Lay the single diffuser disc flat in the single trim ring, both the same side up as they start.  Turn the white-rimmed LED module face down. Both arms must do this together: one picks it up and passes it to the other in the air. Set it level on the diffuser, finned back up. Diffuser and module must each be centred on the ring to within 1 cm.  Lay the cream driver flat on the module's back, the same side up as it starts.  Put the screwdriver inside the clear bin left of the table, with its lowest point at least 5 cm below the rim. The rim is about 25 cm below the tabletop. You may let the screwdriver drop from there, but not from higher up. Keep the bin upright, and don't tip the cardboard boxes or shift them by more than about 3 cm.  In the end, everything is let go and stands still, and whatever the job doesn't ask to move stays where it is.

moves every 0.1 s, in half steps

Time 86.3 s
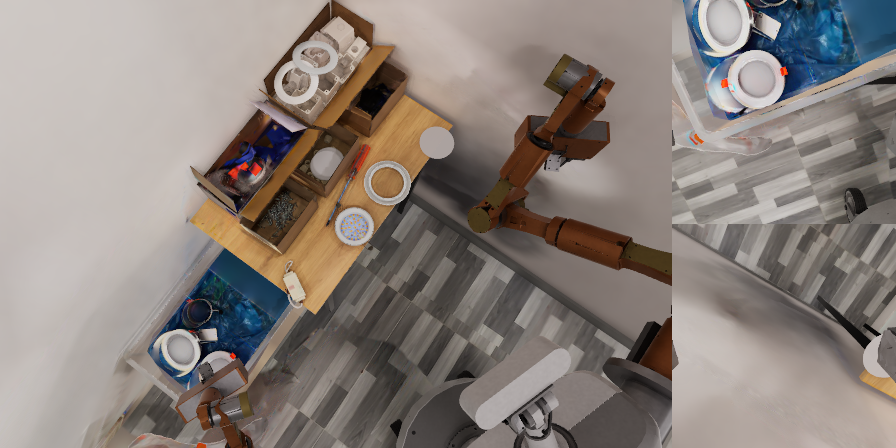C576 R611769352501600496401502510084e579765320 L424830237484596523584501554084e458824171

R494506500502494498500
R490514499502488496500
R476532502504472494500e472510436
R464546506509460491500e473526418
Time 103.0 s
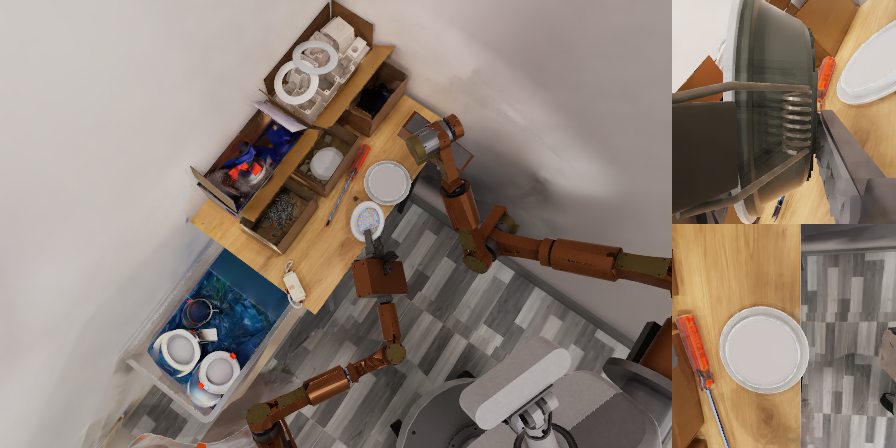C576 R551787364498598520579514440084e579779303 L520803322485503599569572509024e457806210

L493466516512514411490
L497470516508514410490
L495470518506512408490
L497476520504512408490
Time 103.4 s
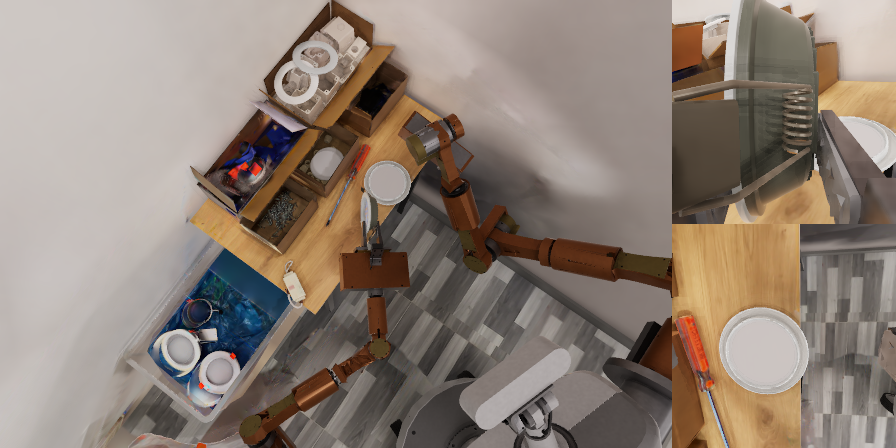C576 R551787364498598520579514440084e579779303 L519797325495502600598519504024e454809205

L497478520502512408490
R491496491498500500500 L499480520500510406490e530532464
R479492485496502500500 L499484520498508406490e544536465
R454480467490504499500 L501492518496506406490
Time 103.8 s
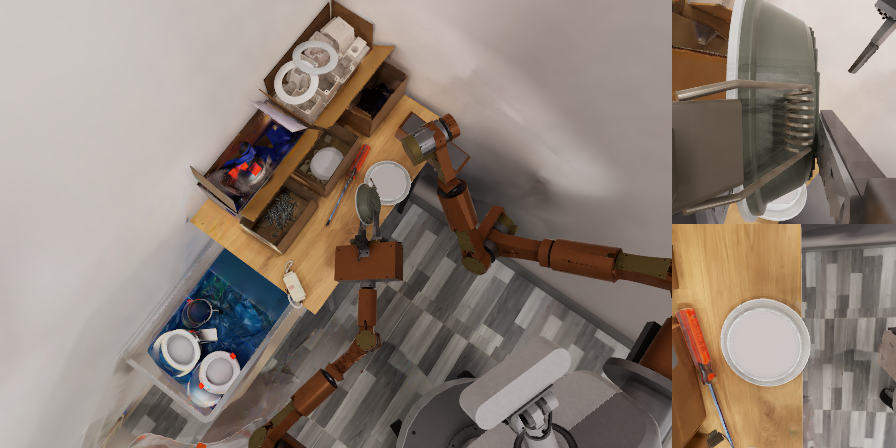C576 R548785361499598518578512439084e577775301 L519792330505501600581442496024e460815197

R435470452486504499500 L501494518496506408490
R422464443486504499500 L503498516494504409490
R418462439484504499500 L501502516492504409490
R422462441484504501500 L503502514493504423490
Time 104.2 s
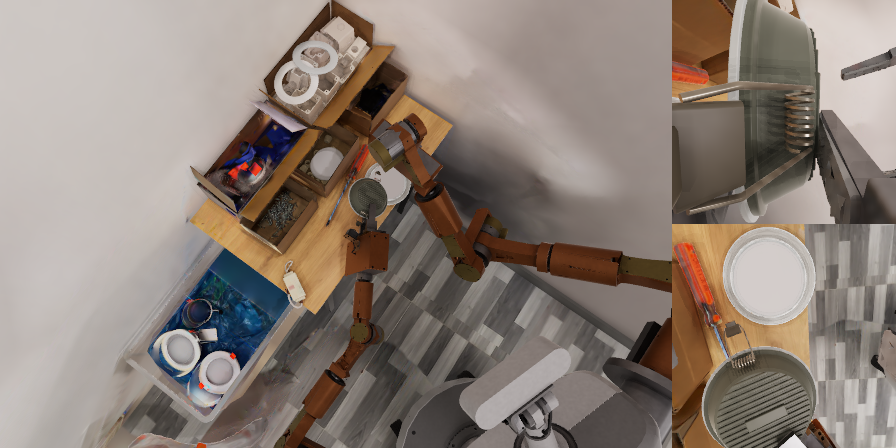C576 R532778349500600507576504435084e569762296 L518792334509500600527404498024e473821192

R427464445486504501500 L503502510494502439490e567518482
R446476460490502501500 L504500506497502460490e551512487
R466484476494500500500 L504500504498502476490
R485492489 L500500502499500490490
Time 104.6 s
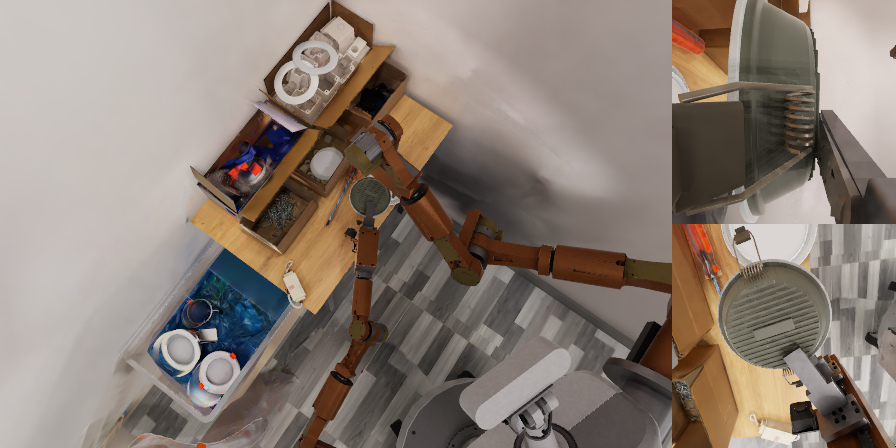C576 R522774342501600500575500434084e565752293 L519793335510501599501400501024e481823189

R496498496
hold
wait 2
R496510498
R494522498
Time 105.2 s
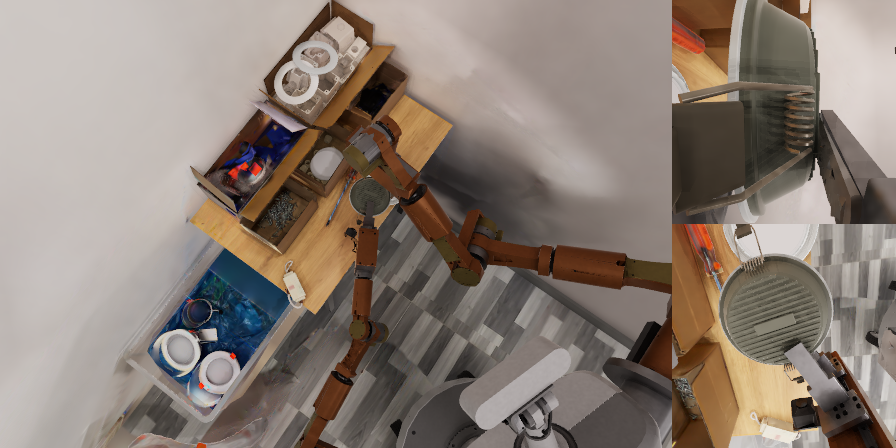C576 R522775342500600500575500434084e565752292 L519793335510501599501400501024e482823190

R490542493
R487558489
R487558489
R491552491
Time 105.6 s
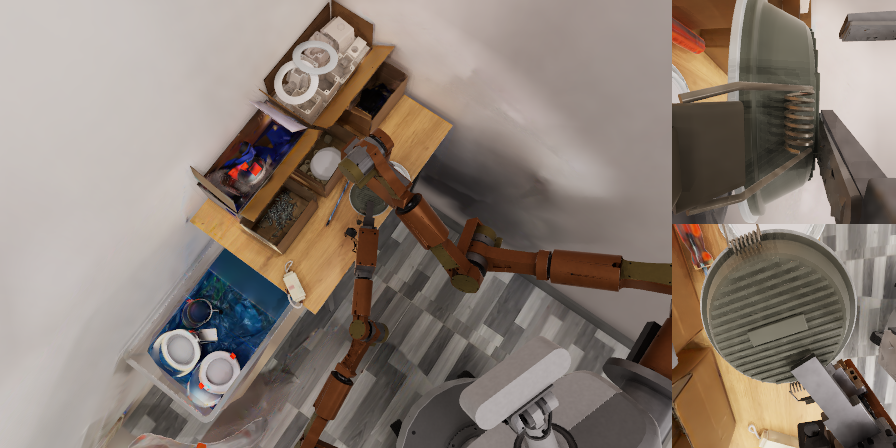C576 R519785340500600500575500433084e566758290 L519793335510501599501400501024e482823190

R494538496
R498526498
R500518500
R500516500
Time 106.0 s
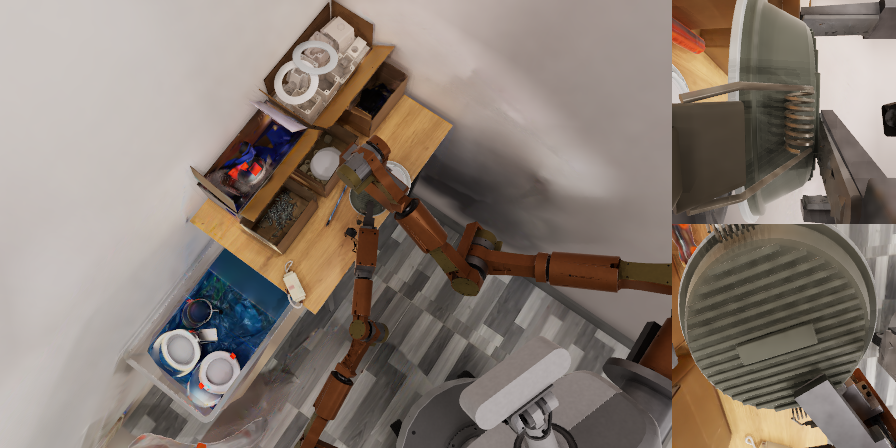C576 R519791340500600500575500434084e567761288 L519793335510501599501400501024e482823190

R500510500500500500495
R500504500500500500495
R500502500500500500492
R500500500500500500495
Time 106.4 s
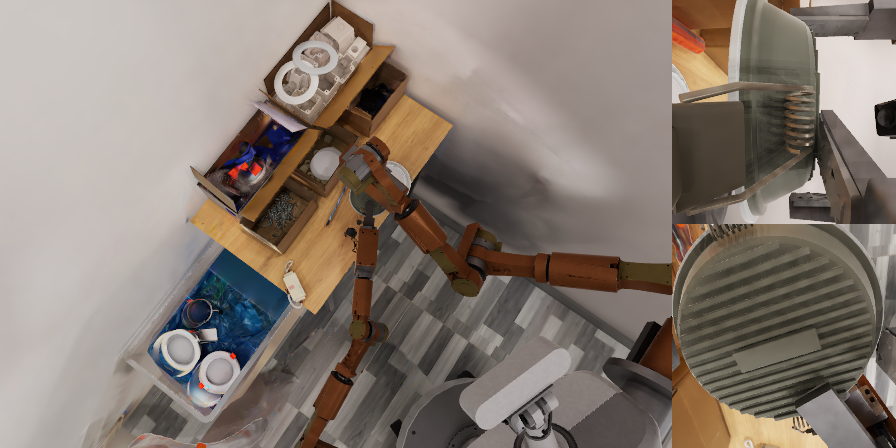C576 R519792340500600500575500434082e567761288 L519793335510501599501400501024e482823189

R500500500500500500495
R500500500500500500506
hold
hold
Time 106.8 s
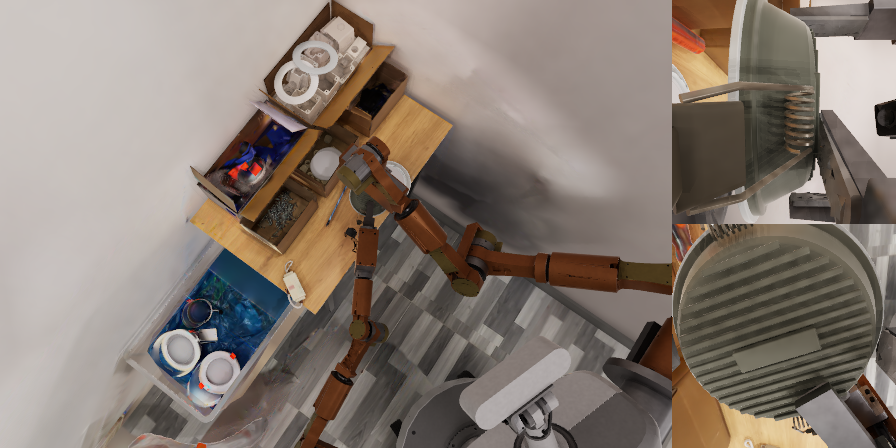C576 R519792340500600500575500434082e567761288 L519793335510501599501400501024e482824189

hold
L500500500500500500523
L500500500500500500523
L500500500500500500514
hold
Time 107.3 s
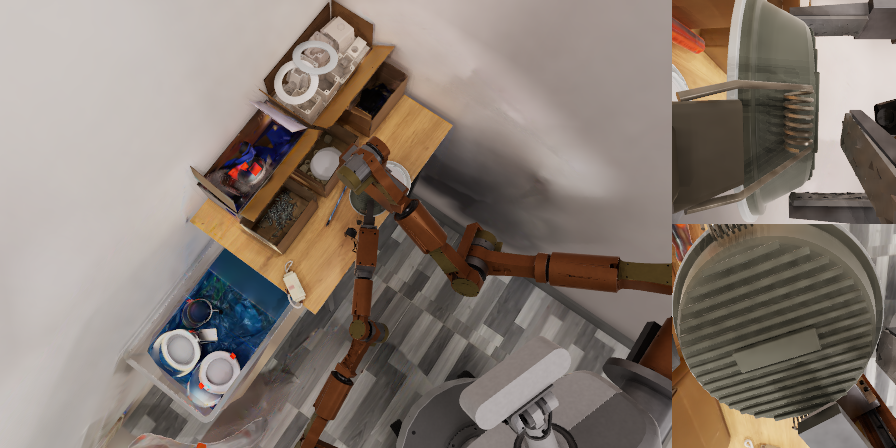C576 R519792340500600500575500434082e567761288 L519793335510501599501400501046e482824189

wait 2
L499500488
L498500476
L495502454
L492504435
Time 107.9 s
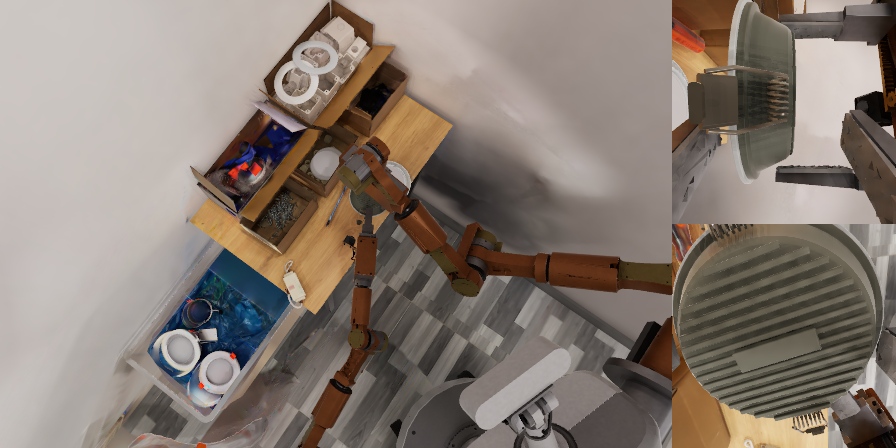C576 R519792340500600500575500434082e568762288 L518791328510500599500400500046e480825184

R507504509 L491504429
R513506517 L491504429498500502500
R528512538 L482506439489502515512
R539516555 L473508448480506529512e400478503
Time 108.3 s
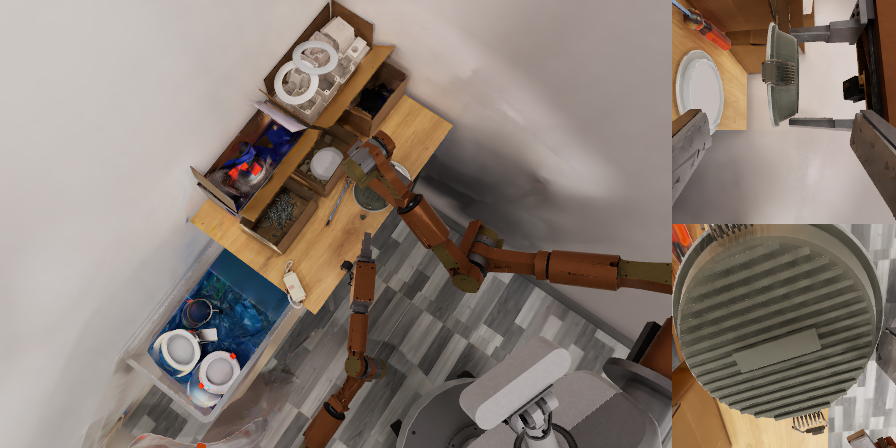C576 R522793345500600500575500434082e569764291 L516793314511507599508400506056e470824177

R542530559 L457504449467510546500
R539540553 L445504446456512559500
R531558542 L433502446452514567500
R526570534 L429506445451514569500
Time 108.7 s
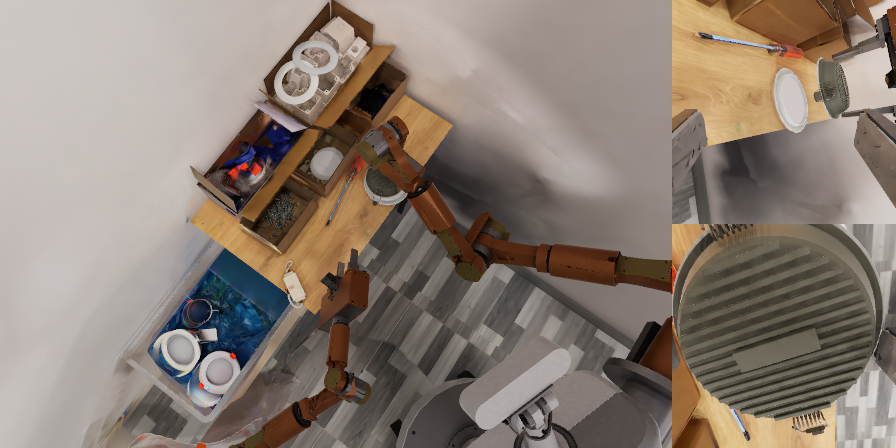C576 R529803355500600500575500434082e573770297 L504795302509544589550421534058e444810191

R521570523 L421514447451514569500e449428583
R515562519e509524491 L413520448452514567500e471440570
R507546510e501512486 L411526452454512561500
R502532500 L412530460458512557500
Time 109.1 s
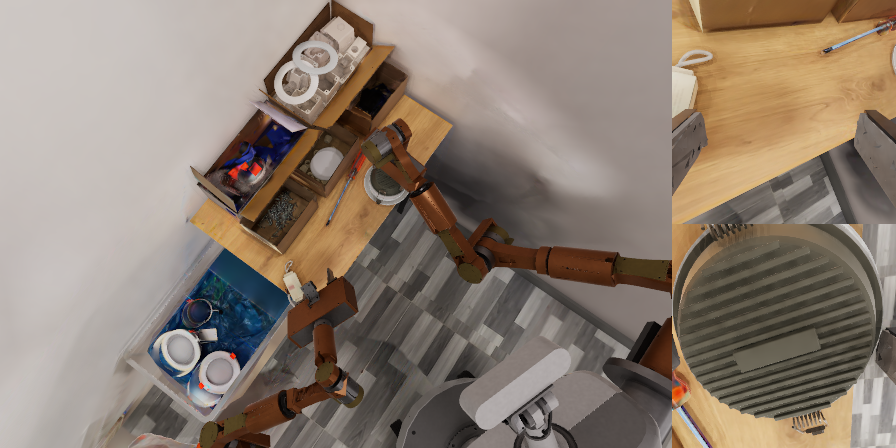C576 R532814359500600500574500433082e575775296 L486801291489572568582469547058e435797205

R500516498 L426528469467510546500
R500506500 L437522476474508536500e497486514
L459514483482504525500e510504507
L479508491489502513500
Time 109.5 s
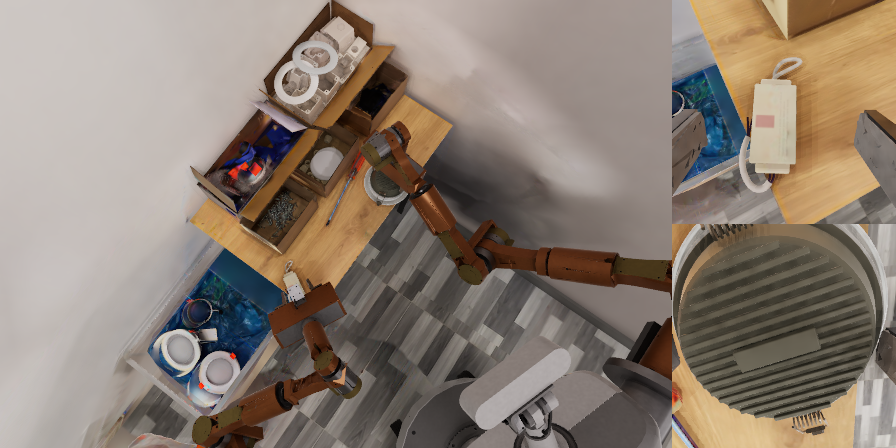C576 R532816359500600500575500433082e575776296 L474805287473578556589497546058e433792209

L490504495496502506500
hold
hold
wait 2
R500508500
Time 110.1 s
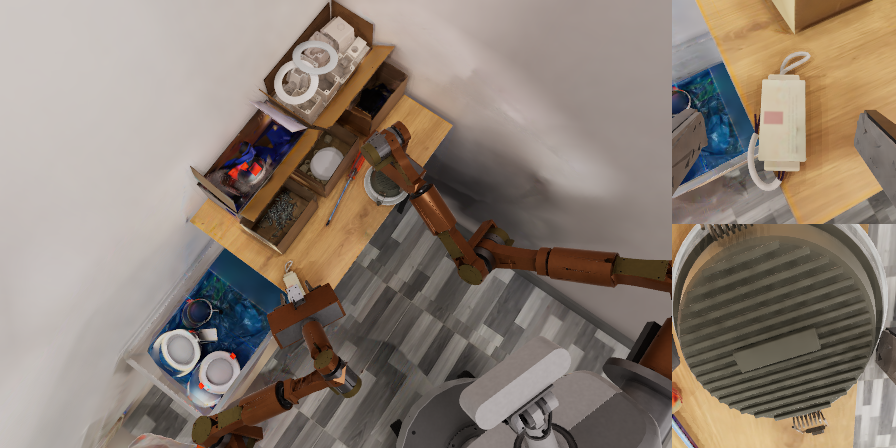C576 R532816359500600500575500433082e575776296 L474805286472579555589499546058e433792208

R498518500
R498520500
R500518498
R500510498
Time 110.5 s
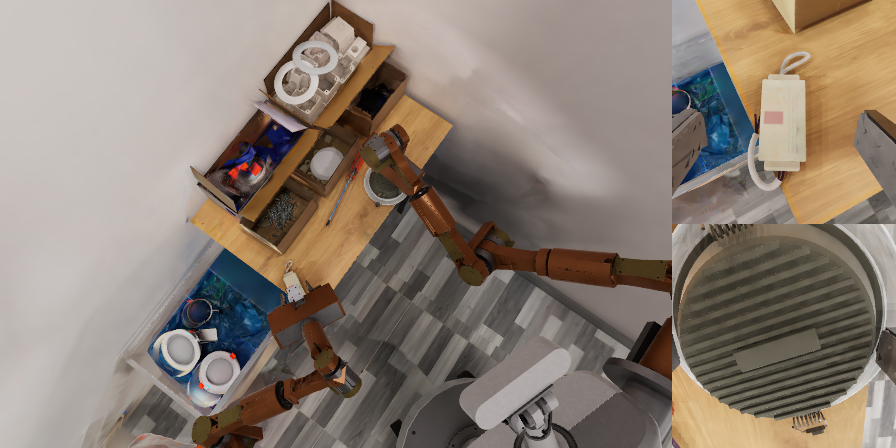C576 R532820359500600500575500434082e576777295 L474805286472579555589499546058e433792208

hold
R500500500500500500514
hold
hold
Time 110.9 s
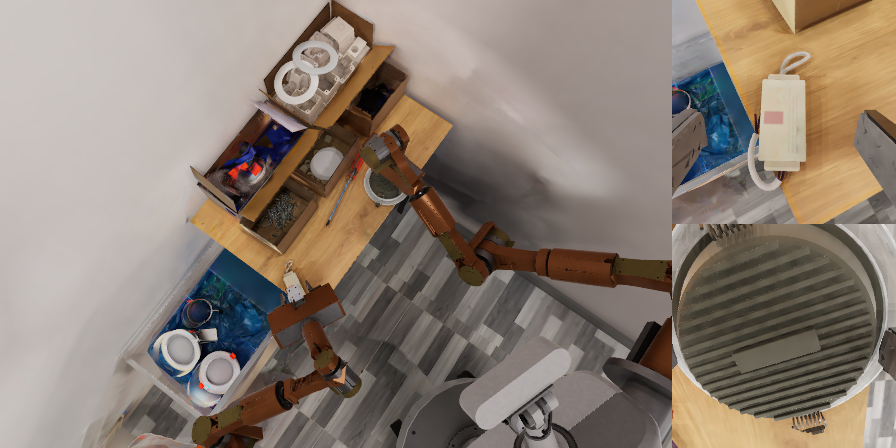C576 R532820359500600500575500434084e576778295 L474805286472579555589499546058e433792208

hold
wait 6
R500490500 L500512504
R500478500 L497522510
R500464500 L491540519500502500500
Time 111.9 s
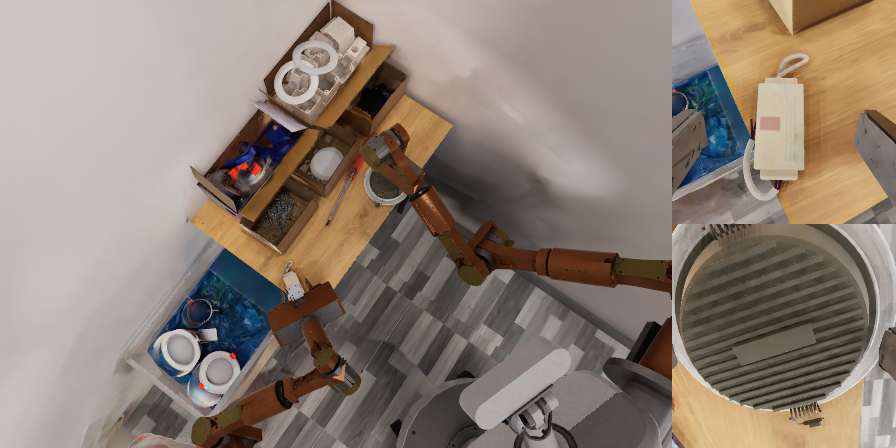C576 R532818358500600500575500434084e575776296 L473808288473578556589499545058e432793207

R500454502 L488558523498504500500
R504434504 L487552519e508530470
R508416503 L489540517e514530477
R533422512 L495534514
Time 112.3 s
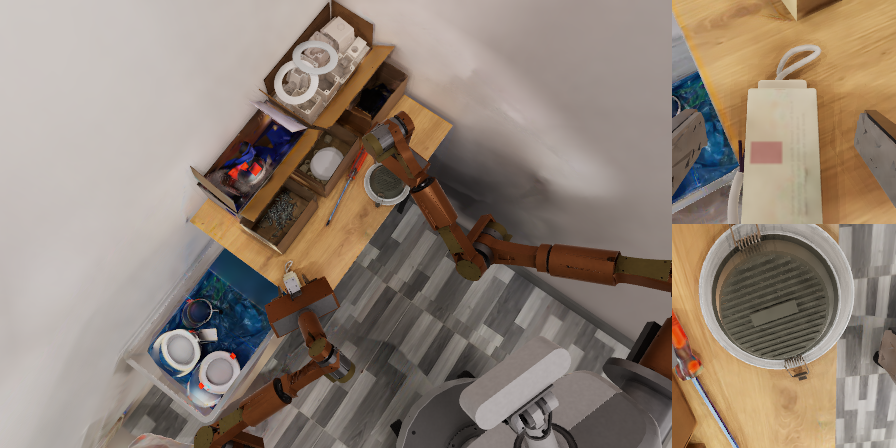C576 R534803359500600500575500434084e574771298 L471818292473579555590500544058e433797202

R561438522 L493530514
R588452532 L493524512
R606460535 L495520512
R602466535 L498512506500502500460
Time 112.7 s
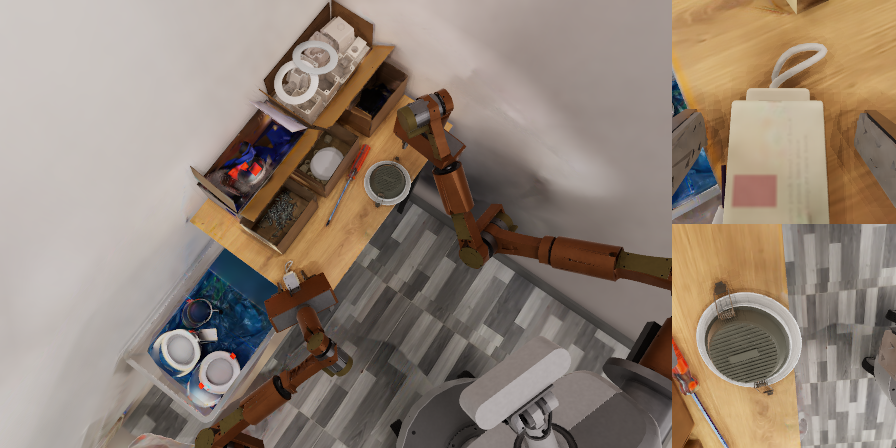C576 R549794364500600500576500434084e576772304 L470822295473579555590499544058e433798201

R592470532 L498504502500502500460e509512493
R563480522 L500500500500500500461e512514495
R539488515e503496512 L502500498500498500469
R518494505e496494500 L500500500500500500469
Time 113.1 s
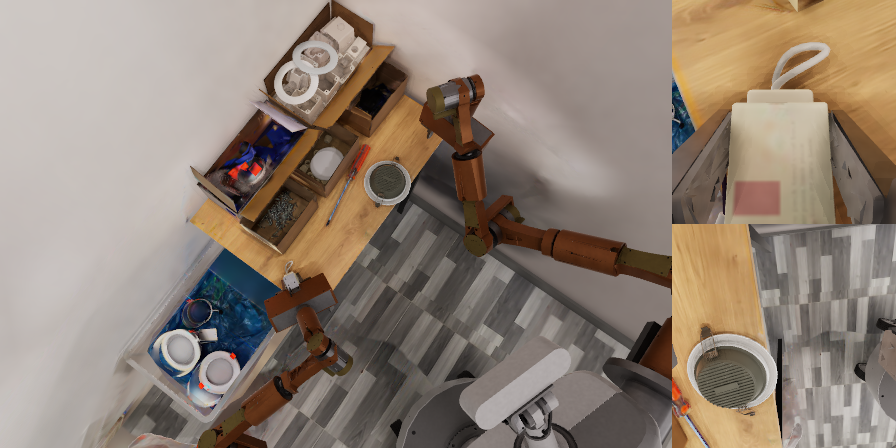C576 R564789369500600500575500434084e579773311 L470823295473579556590500543032e434799200

R504498500 L500500500500500500469
hold
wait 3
L502488498
L504476498
